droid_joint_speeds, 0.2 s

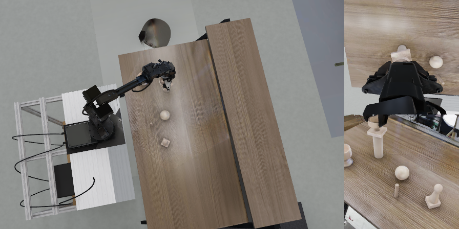R joints 22 6 7 2 77 16, 291 119 134, -1 1 -100, 6 -100 -1, 39. Camera 249 -237 1323, 3 18 -98, 98 -22 -1

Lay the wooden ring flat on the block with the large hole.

[0.00, 0.03, 0.07, 0.00, -0.11, -0.01, 1.00]
